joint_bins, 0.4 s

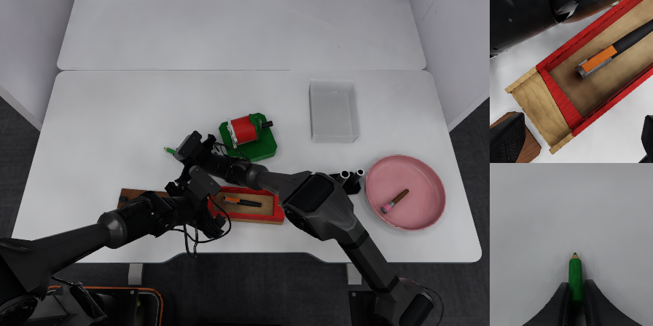R joints 47 148 -96 -35 -22 26, 406 184 17, 43 77 -48, 86 -50 -3, 11. L joints -41 88 -37 -3 17 2, 227 86 100, 31 -31 -90, -69 -72 1, 86. Camera -4 -4 876, 41 0 -91, 0 -100 0

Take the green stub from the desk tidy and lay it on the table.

127 132 126 128 125 127 14 128 128 128 128 128 128 221
